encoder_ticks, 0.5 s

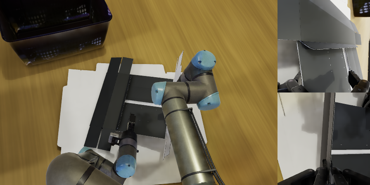R joints -89 -98 -98 -73 91 15, 542 -357 232, 2 3 -100, 22 97 3, 4. L joints -125 -127 -127 36 108 78, 485 -166 70, 80 -19 -57, 56 -13 82, 85. Camera 136 -5 1114, 43 -18 -88, -8 -98 16
1037,933,932,1214,3086,2214,4,626,603,604,2463,3271,2932,85

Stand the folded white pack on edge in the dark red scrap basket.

1028,917,897,1261,3088,2205,0,626,602,605,2463,3271,2932,85
